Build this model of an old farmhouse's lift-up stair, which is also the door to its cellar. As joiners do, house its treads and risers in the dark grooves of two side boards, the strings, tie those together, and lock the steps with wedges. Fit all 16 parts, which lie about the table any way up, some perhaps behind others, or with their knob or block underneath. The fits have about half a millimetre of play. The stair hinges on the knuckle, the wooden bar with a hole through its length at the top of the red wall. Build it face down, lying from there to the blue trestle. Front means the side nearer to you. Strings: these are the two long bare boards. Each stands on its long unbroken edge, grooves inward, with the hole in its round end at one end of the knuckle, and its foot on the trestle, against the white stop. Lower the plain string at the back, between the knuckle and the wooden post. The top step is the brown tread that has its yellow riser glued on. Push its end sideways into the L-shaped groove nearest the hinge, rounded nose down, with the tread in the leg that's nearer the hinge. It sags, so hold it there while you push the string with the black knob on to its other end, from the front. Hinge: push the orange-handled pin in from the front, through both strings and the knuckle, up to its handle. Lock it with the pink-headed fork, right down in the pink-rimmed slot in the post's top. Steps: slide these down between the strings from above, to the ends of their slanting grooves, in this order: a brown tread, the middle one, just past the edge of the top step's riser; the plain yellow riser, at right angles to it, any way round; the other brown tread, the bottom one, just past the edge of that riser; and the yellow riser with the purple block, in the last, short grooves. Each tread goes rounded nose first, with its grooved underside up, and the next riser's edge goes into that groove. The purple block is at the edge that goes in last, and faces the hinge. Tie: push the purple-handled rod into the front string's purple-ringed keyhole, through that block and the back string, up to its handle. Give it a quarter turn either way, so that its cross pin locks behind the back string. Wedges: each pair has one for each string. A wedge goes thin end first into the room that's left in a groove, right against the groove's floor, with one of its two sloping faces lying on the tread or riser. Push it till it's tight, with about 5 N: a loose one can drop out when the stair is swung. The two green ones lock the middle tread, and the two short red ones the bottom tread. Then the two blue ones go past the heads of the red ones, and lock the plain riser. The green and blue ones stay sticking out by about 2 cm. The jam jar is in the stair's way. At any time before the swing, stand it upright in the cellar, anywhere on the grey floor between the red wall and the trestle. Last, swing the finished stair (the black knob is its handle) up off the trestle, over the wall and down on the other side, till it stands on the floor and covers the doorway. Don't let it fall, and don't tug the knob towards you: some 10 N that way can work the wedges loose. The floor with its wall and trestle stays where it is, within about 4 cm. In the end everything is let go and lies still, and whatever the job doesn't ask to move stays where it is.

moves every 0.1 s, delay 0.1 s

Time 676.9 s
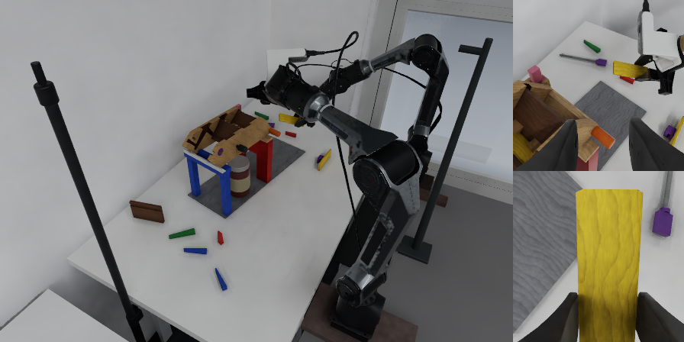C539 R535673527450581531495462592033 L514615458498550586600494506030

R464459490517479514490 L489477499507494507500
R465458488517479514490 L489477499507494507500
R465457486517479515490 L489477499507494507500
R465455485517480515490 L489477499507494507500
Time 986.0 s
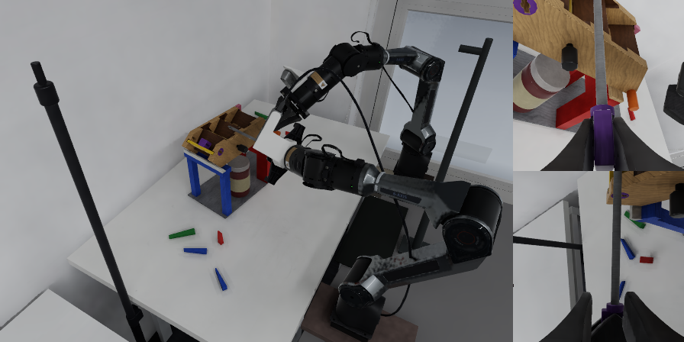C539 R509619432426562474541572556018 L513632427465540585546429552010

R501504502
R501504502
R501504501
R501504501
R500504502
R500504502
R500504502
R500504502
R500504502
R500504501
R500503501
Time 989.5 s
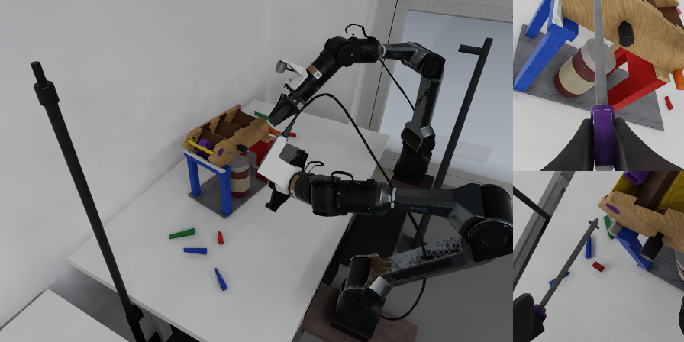C539 R510621442431566471500540592088 L512643414459546579549438561010

R504492510512484507500 L499504505
R504493510512484508500 L502501504
R504493509512483508500 L503501504
R503492509511483508500 L503501503
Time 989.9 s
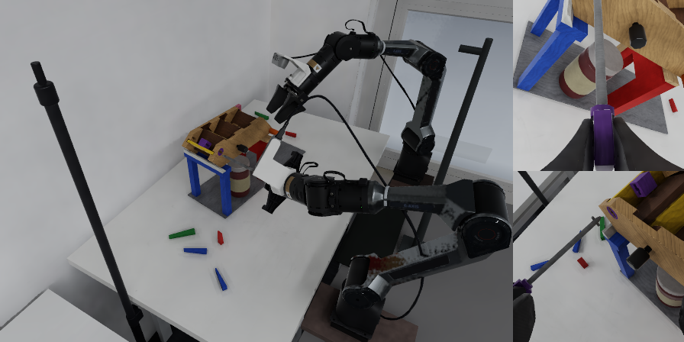C539 R512620446432566468476521595088 L510645414459547578547437562010

R503491508511483509500 L503501503
R504491507511484509500 L503501503
R504490506510484509500 L503501503
R504490506510484509500 L503501503
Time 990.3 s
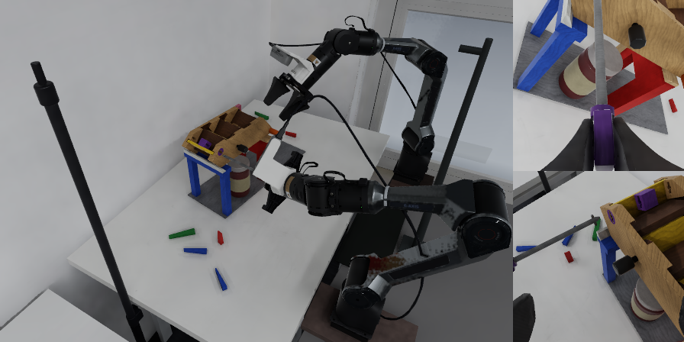C539 R512618449432564466457502590088 L510645414459547579547437562010

R504490506510484509500 L503501503
R504490506510484510500 L503501503
R504490506509484510500 L503501503
R504490505509484510500 L503501502
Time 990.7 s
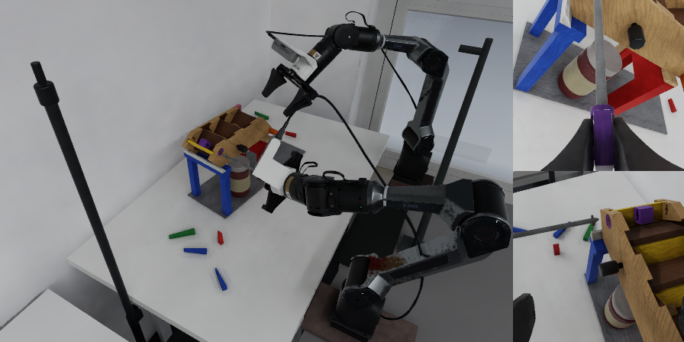C539 R513616453431563464444485581088 L510645415460546579547437561010

R504490504508485510500 L502501501
R504492501504489507500 L502501501
R504492500503490506500 L502501501
R503492500503490506500 L502501501
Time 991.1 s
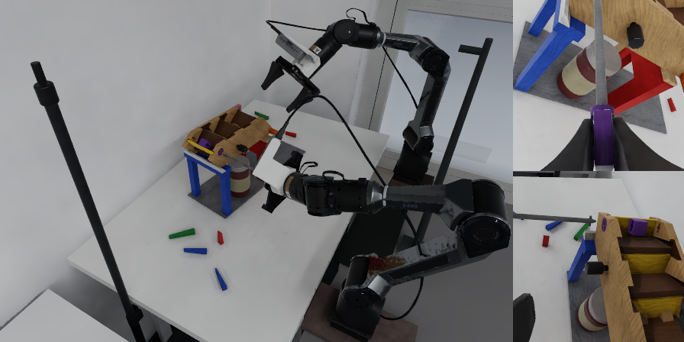C539 R513614456430560461434467568088 L510645415460546579547437561010

R503493499502492505500 L502501501
R503492499501492506500 L502501501
R503491499501492506500 L502501501
R503493498499494504500 L502501501
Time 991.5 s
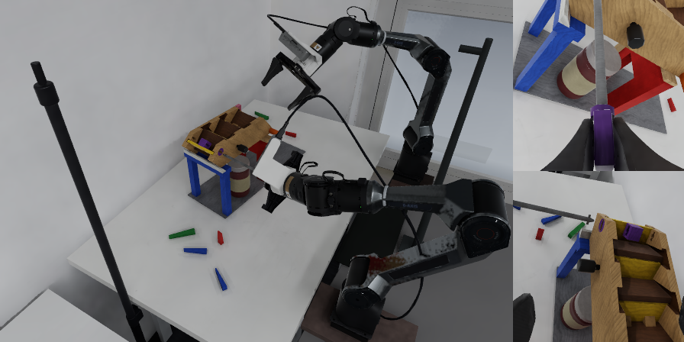C539 R514613458430559460431456558088 L510645415460546579547437561010

R502494496496496502500 L502501501
R502496495494498500500 L502501501
R502497494493499499500
R502497494493499498500 L502501501
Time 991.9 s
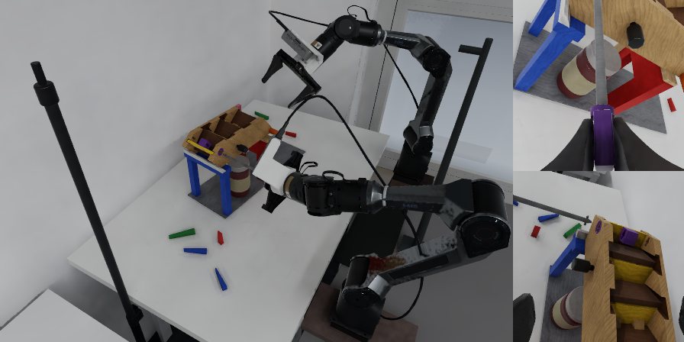C539 R514612458429558460430453554088 L510645415460546579547437561010

R502497494493499498500 L502501501
R502496494493499499500 L502501501
R501496495493500499500
R501496495493500499500
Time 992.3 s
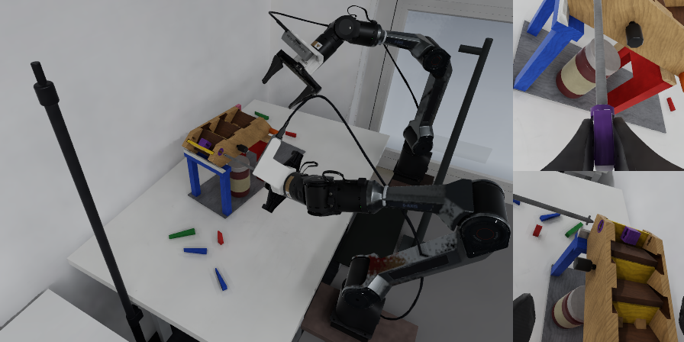C539 R514613458430559460430453554088 L511645415460546579547436561010

R501496495493500499500
R501495495493500499500
R501495495493500499500
R501495494493500499500
R501495495493500499500
R501495495493500499500
R501496495493499499500
R501496495493499499500
R501495495493500499500
R501495494493500499500
R501496494493500499500
R501496494493499499500
R501495494493499499500
R501495494493499499500
R501496494493500499500
R501495494493500499500
R501495494493500499500
R501495494493499499500
R501495494493499499500 L499500501
R501495494493500499500 L497500502
R501495494493500499500 L497499503500501500491
R501495494493500499500 L496498503
R501495494493499499500 L497497502
R501495494493499499500 L497495501
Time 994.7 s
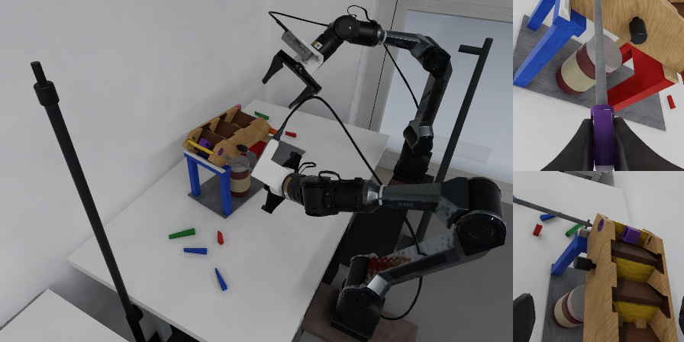C539 R514613458430559460430454554088 L510646416462548579546436561010

R501495494493500500500 L497494501
R501495494493500499500 L497494501
R501495494493500499500 L497494501
R500495494493500499500 L497493501
R500495494493500500500 L498493501
R500495494493500500500 L498495500
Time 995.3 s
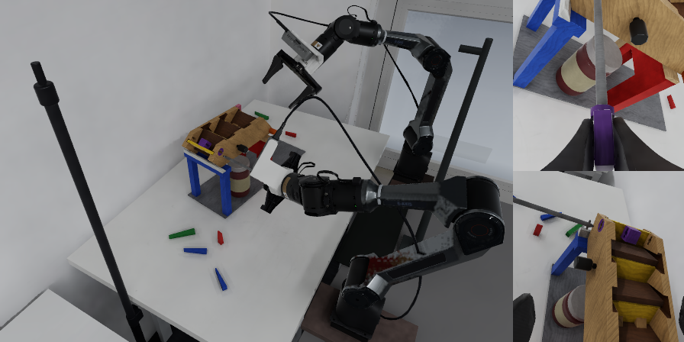C539 R514613458430559460430454554088 L510646416462547579547436561010

R500495494493499499500 L499496500
R500495494493500499500 L499496500
R501495494493500499500 L498496500
R500495494493500499500 L498496500
R500495494493500500500 L498496500
R501495494493500500500 L498496500
R500495494493499499500 L498496500
R500495494493500499500 L499496500
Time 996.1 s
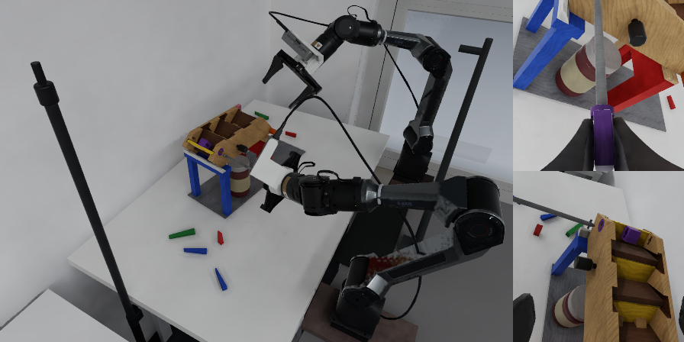C539 R514613458430559460430454554088 L510646416462547579547436561010

R500495494493500499500 L499497500
R500495494493500499500
R500495494493500500500
R500495494493500500500
R500495494493500499500
R500495494493500499500
R500495494493500499500
R500495494493499500500
R500495494493499500500 L497500502
R500495494493500499500 L495500504
R500495494493500499500 L496500504
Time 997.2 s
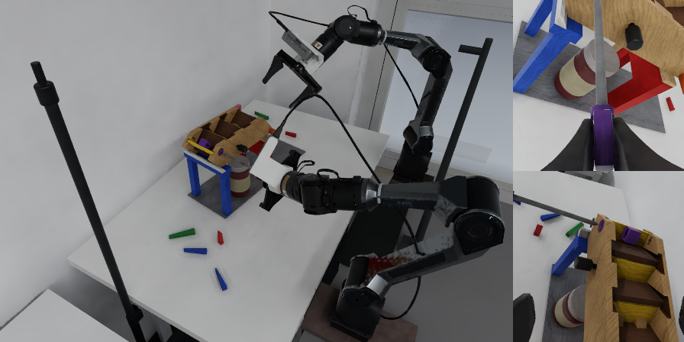C539 R514613458430559459430454554088 L509645416461547580548436560010

R500495494493500499500 L495500504
R500495494493500499500 L493500505
R500495494493500499500 L494500504
R500495494493500500500 L493500505
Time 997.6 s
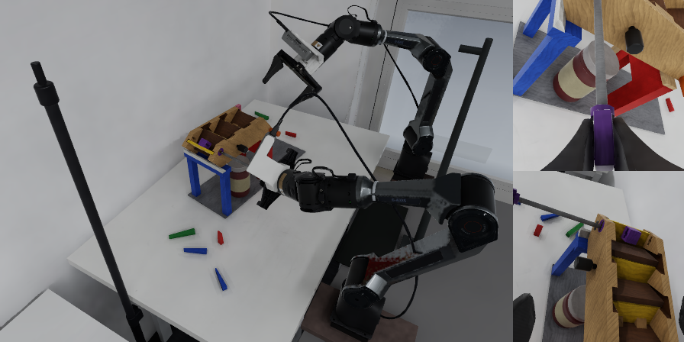C539 R514613458430559459430454554088 L508645418462547580548436560010

R500495494493500500500 L493500505500500502491
R500495494493499499500 L494500505
R500495494493500499500 L496500503
R500495494493500499500 L498500501
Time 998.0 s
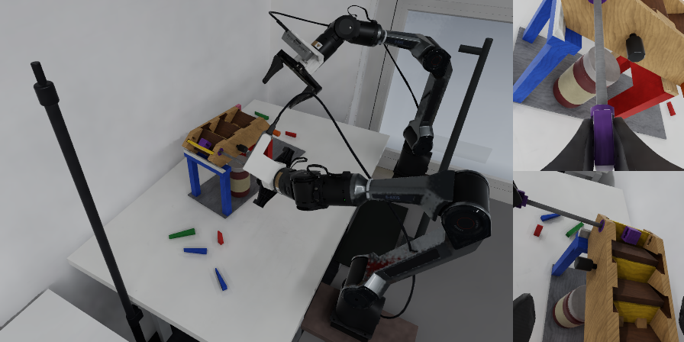C539 R514613458430559459430454554088 L506645419461546580548436560010

R500495494493500499500
R500495494493500500500
R500495494493500500500
R500495494493500500500
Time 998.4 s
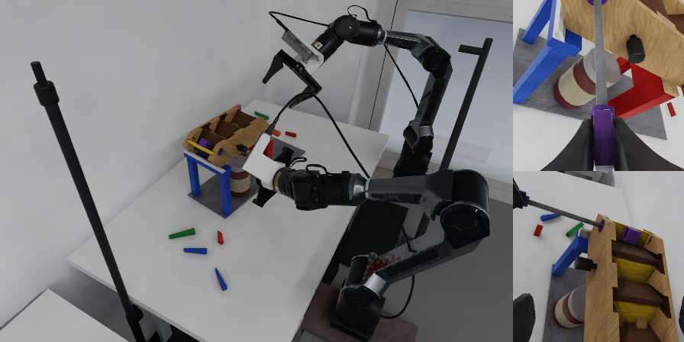C539 R514613458430559459430454554088 L506645419461546580548437560010

R500495494493500499500
R500495494493500499500
R500495494493500499500
R500495494493499500500
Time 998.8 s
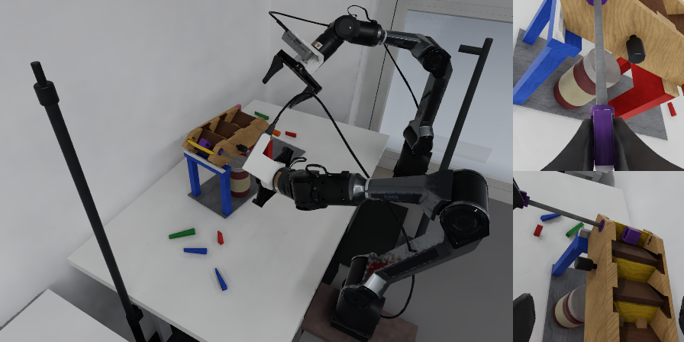C539 R514613458430559459430454554088 L506645419461546580549437560010

R500495494493499500500
R500495494493500499500
R500495495493500499500
R500495494493500499500 L498500503
R500496494493500499500 L495500505
R500495494493500499500 L492500507
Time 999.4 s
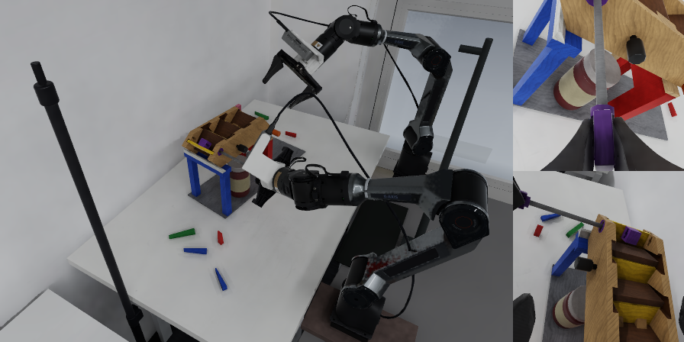C539 R514613458430559459430454554088 L505645420461546580549437560010

R500495494493500499500 L491499508
R500495495493500499500 L491499508
R500495494494500500500 L492499508
R500496494494499500500 L495499505
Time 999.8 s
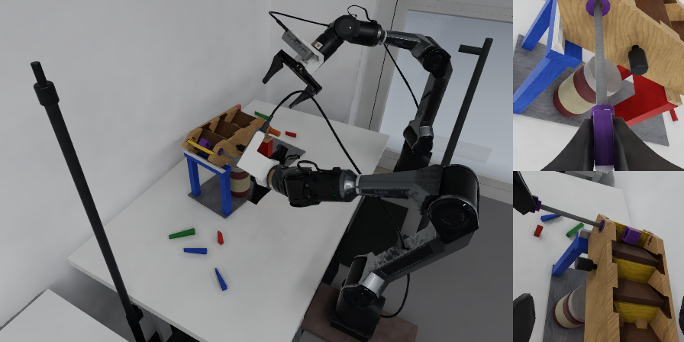C539 R514613458430559459430454554088 L502645422461546580549437560010

R500495494493499500500 L495499505
R500495494493500499500 L495499505
R500495495493500499500 L495499505
R500496494493500499500 L495499505
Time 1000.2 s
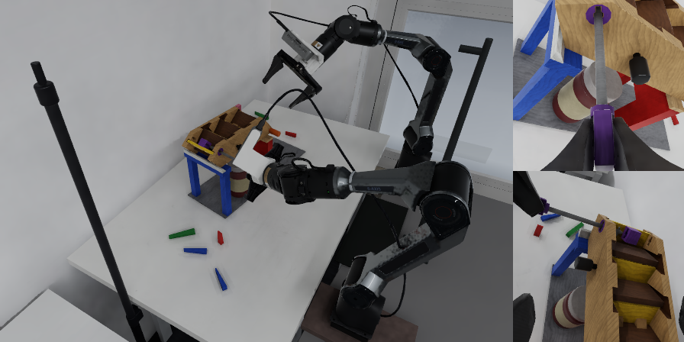C539 R514613458430559459430454554088 L500645424461546580548437560010

R500495494493500499500 L495499505
R500495494493500499500 L495499504
R500495494493500499500 L498499503
R500496494493500500500
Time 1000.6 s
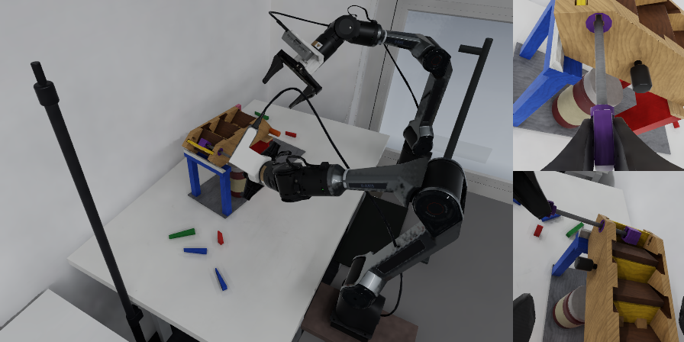C539 R514613458430559459430454554088 L498645425461546580548437560010

R500495494494499500500
R500496495494500500500
R500496496495500499500
R500496496495500499500
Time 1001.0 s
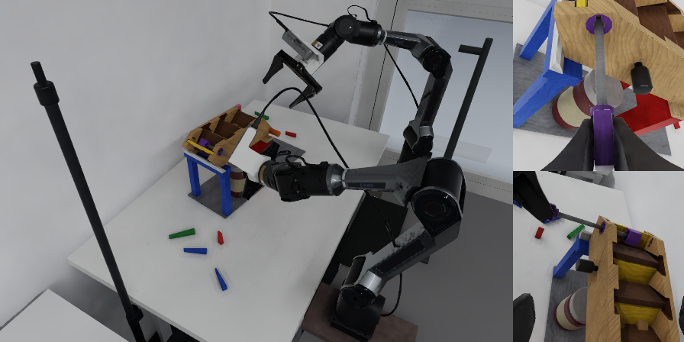C539 R515612458430558459430454555088 L498645425461546580548437561010

R500497496495500500500
R500498496495500499500
R500498496495500499500
R500498496495500499500
R500498496495500499500
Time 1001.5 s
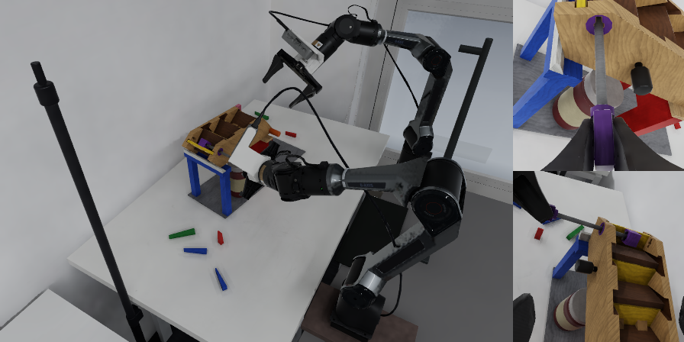C539 R514612458430558459430454555088 L498645425461546579549437561010

R500498496495500499500
R500498496495500499500
R500498496495499499500
R500498496495499499500 L498500502
R500498497496500500500 L495500503
R500499498497500500500 L494500504
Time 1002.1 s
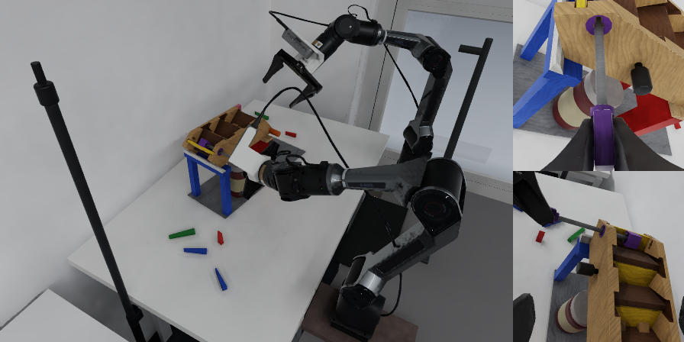C539 R515612457430557458430455556088 L498645426461546579548437561010

R500499498497500499500 L495500503
R500499498497500499500 L497500502
R500499498497500500500
R500499498497500500500
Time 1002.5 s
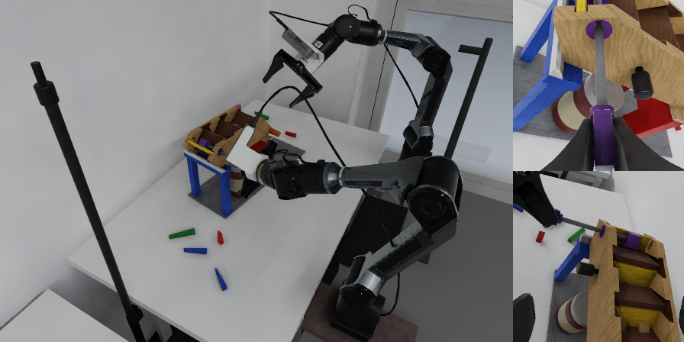C539 R515612457430557458430455556088 L497645426461547579548437561010

R500499498497500500500
R500499498497500499500
R500499498497500499500
R500499498497500500500
R500499498497500500500
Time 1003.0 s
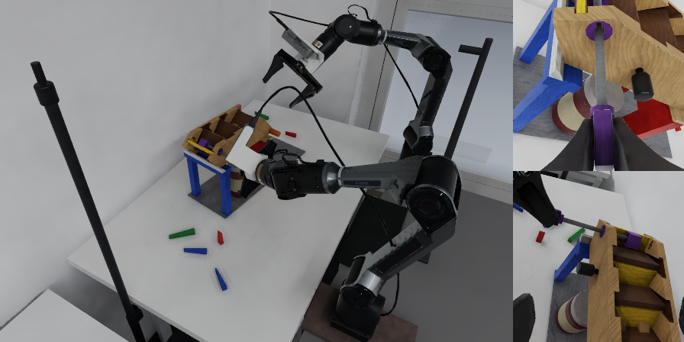C539 R515612457430557458430455556088 L497645426461546580548437561010

R500499498497500500500
R500499498497500499500
R500499498497500499500
R500499498497500500500
R500499498497500500500 L497500502
R500499498497500500500 L495500505
R500499498497500499500 L493500506
R500499498497500499500 L492500507
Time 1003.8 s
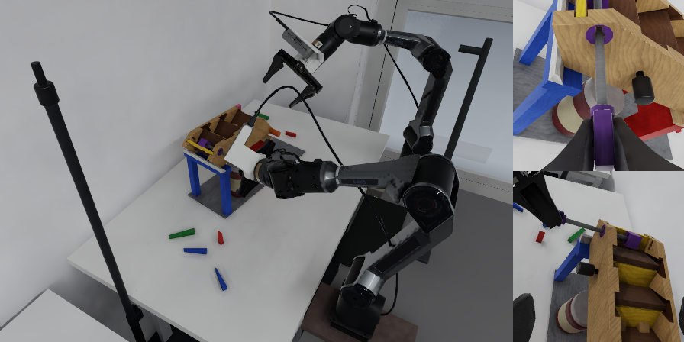C539 R515612457430557458430455556088 L496645427461546579548437561010

R500499498497500500500 L492500507
R500499498497500500500 L492500506
R500499498497500500500 L495500504
R500499498497500499500 L495500503
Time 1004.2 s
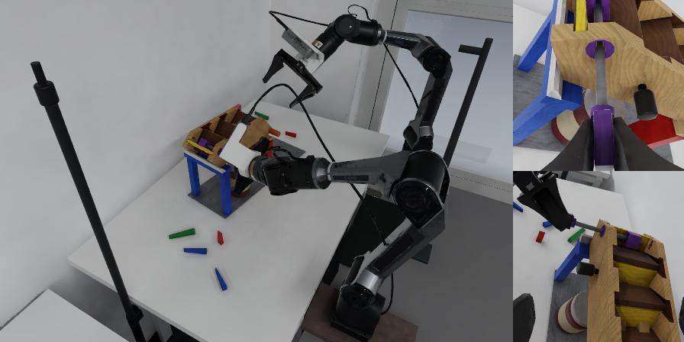C539 R515612457430557458430455556088 L493645430461546579548437561010

R500499498497500499500 L495500504
R500499498497500500500 L495499504
R500499498497500500500 L495500504
R500499498497500500500 L495500504
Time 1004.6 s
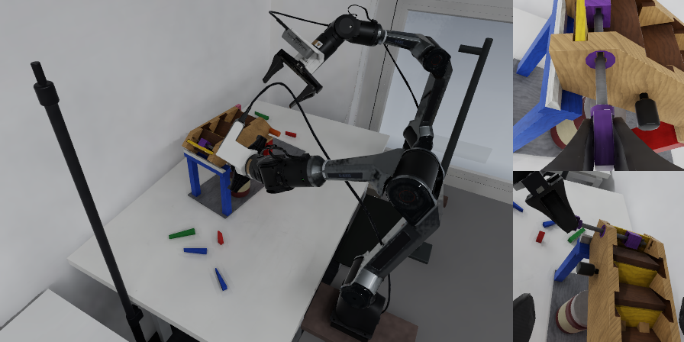C539 R515612457430557458430455556088 L491645431461546579548437561010

R500499498497500499500 L496500503
R500499498497500499500 L497500501
R500499498497500500500 L499499500
R500499497497500500500
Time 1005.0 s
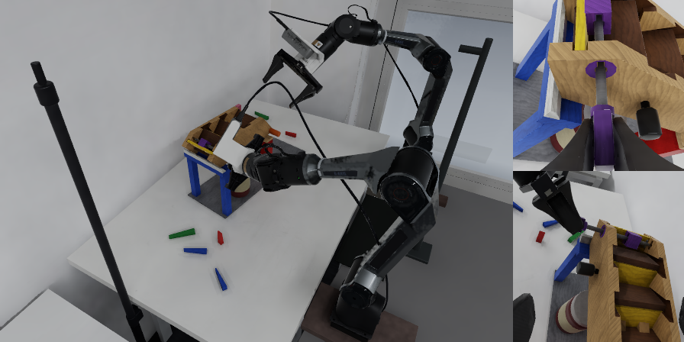C539 R515612457430557458430455556088 L489645432461546580548437561010

R500499498497500500500
R500499498497500499500
R500499498497500500500
R500499498497500500500
R500499498497500500500
R500499498497500499500
R500499498497500499500
R500499498497500500500
R500499498497500500500
R500499498497500500500
R500499498497500499500 L498500501
R500499498497500499500 L496500503
R500499498497500499500 L495500504
R500499498497500500500 L493500505
R500499498497500500500 L492500506
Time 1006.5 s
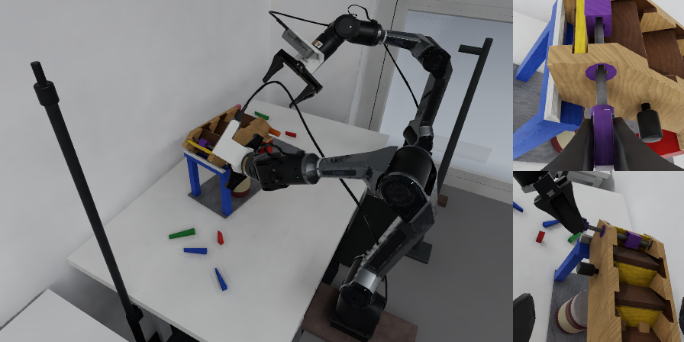C539 R515612457430557458430455556088 L489645433461546579549437561010

R500499498 L492500506
R500499497497500500500 L494500504
R500499498497500499500 L496500503
R500499498 L498500502
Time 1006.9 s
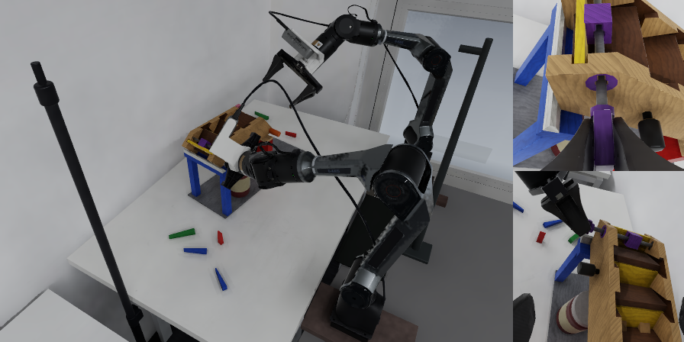C539 R515612457430557457430456556088 L487645434461547580549437561010

R500499498 L498500502
R500499498 L498500502
R499499498 L498500502
R500499498 L498500502
L499500502
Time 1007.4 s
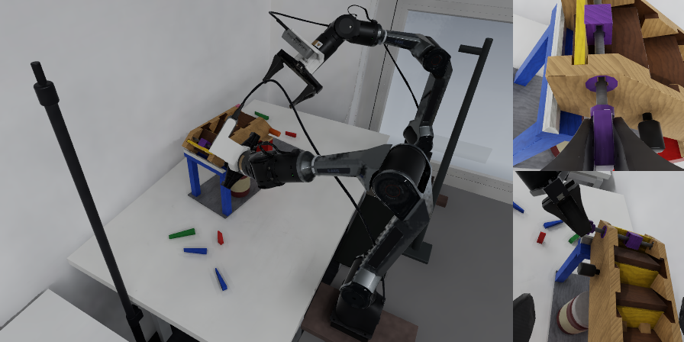C539 R515612457430557457430456556088 L487645434461547580548437561010

hold
hold
hold
hold
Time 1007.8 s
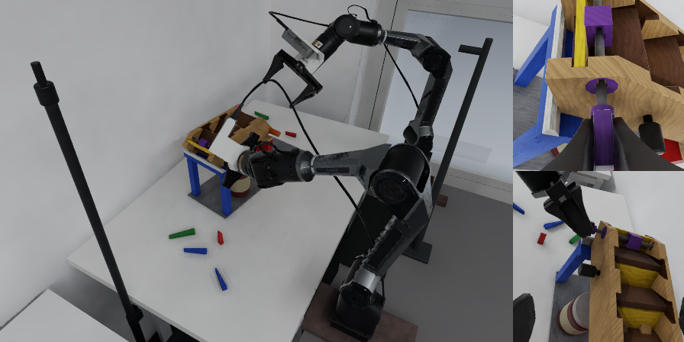C539 R515612457430557457430457556088 L487645434461547579549437561010

hold
hold
hold
L497500501
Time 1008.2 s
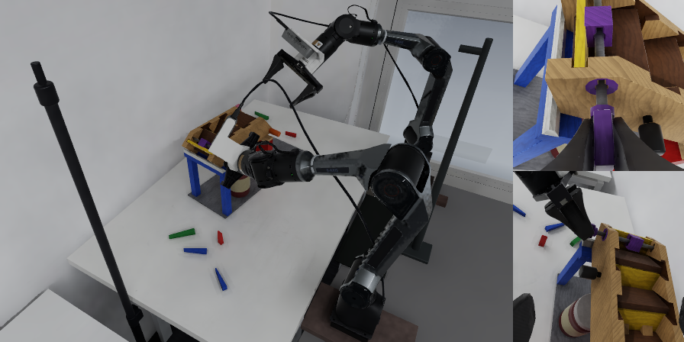C539 R515611457430557456430457557088 L487645434461546579548437561010

L495500503
L494500504
L493500504
L493500504
L493500505
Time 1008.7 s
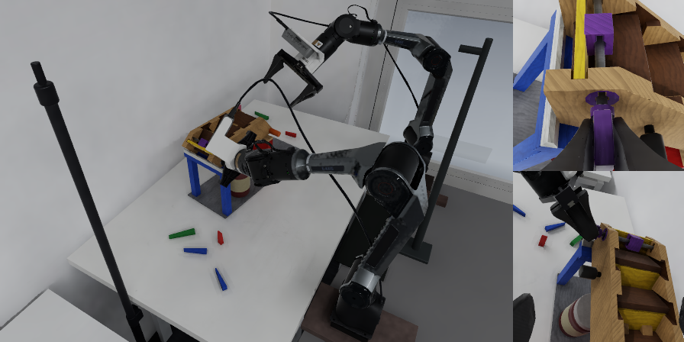C539 R515611457430557456430457557088 L485645436461546580548437561010

L495500503
L497500501
hold
hold
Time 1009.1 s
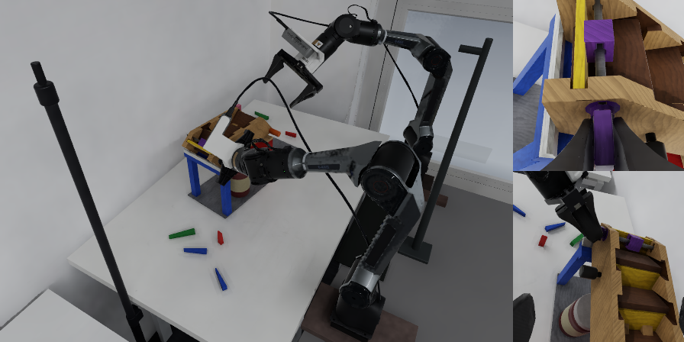C539 R515611457430557456430457557088 L484645437461546580548437560010

L497499500
L496498500
L495499500497500502491
L495499499494500505491
L495499499492499507491
L496500499490499509491
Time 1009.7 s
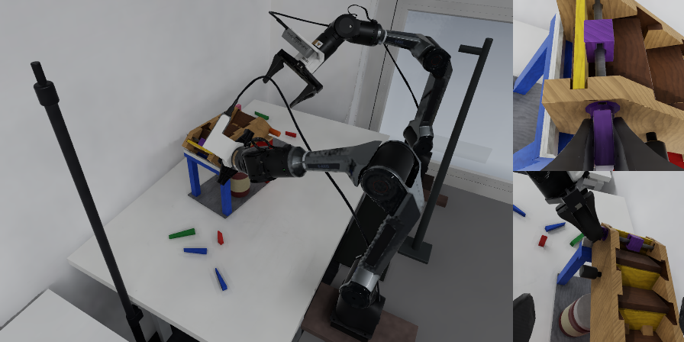C539 R515611457430557456430457557088 L484645437461549578550440562010

L495500499489499510491
L495500499489499511491
L495500499489499511491
L494500498489499511491
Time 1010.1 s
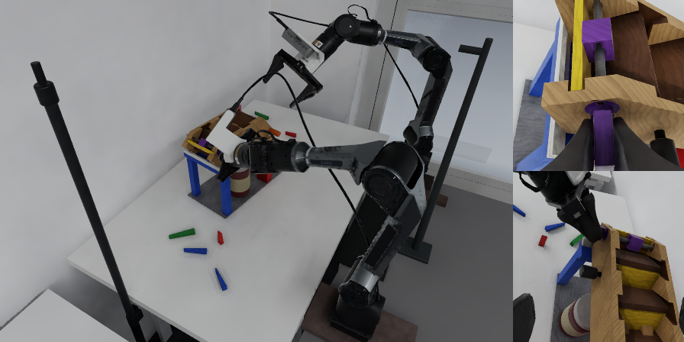C539 R515611457430557456430457557088 L483645436458553574553449567010

L494499498489499511491
L494499498489499512491
L494499499492499510491
L494499499495499508491
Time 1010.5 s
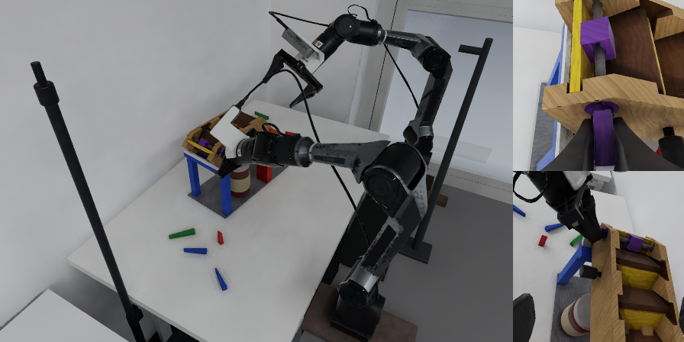C539 R515611457430557456430457557088 L483646436454556568557460572010

L494499499497499506491
L494499499498499505491
L494499499498499505491
L495500499498499505491
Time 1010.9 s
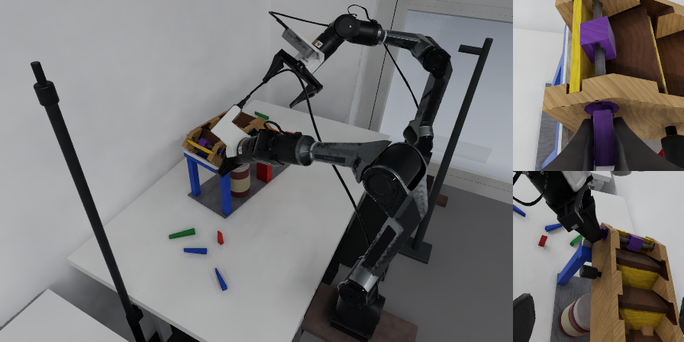C539 R515611457430557456430457557088 L483646436453557567557462572010

L494499499498499505491
L494499499498499505491
L494499499499499505491
L494499499499499505491
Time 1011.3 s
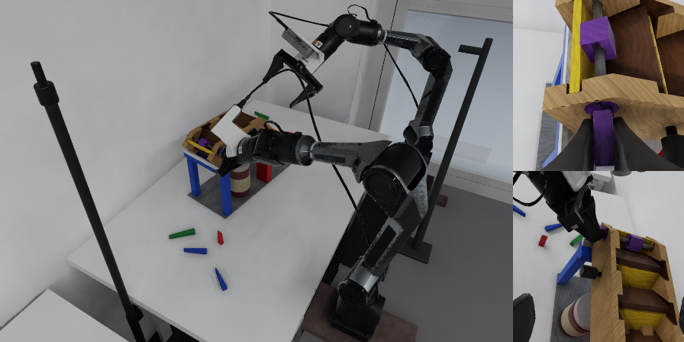C539 R515611457430557456430457557088 L483646436453557567558462573010

L494499499498499505491
L494499499498499505491
L495499499499499505491
L494499499499499505491
